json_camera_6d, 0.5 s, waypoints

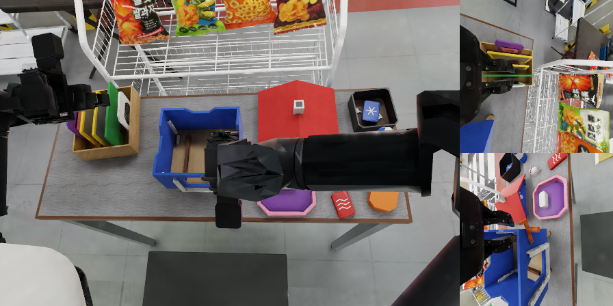R 20 -11 774, 12 -11 99, -99 1 13, 25. L -333 -133 849, 7 -12 99, 99 -12 -8, 18. Camera 839, -12 -37 -92
{"right": {"position": [0.020, -0.011, 0.774], "rotation": [0.023, 0.994, 0.106, -0.992, 0.010, 0.125], "gripper": 0.025}, "left": {"position": [-0.333, -0.133, 0.849], "rotation": [-0.127, -0.986, -0.107, 0.990, -0.119, -0.081], "gripper": 0.018}}

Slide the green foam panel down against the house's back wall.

{"right": {"position": [0.013, -0.035, 0.714], "rotation": [0.023, 0.994, 0.110, -0.992, 0.009, 0.124], "gripper": 0.026}, "left": {"position": [-0.330, -0.118, 0.882], "rotation": [-0.125, -0.987, -0.103, 0.990, -0.117, -0.079], "gripper": 0.017}}
